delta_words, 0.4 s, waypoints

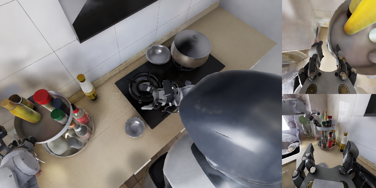R -3 647 300, -98 -19 -8, -8 0 100, 101. L -472 676 111, -50 72 47, 69 0 73, 37. Camera 980, 0 90 43, 100 0 0

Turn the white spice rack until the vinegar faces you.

R right 0 tipaway 0 close 1 L left 21 up 2 away 9 cw 8 close 37
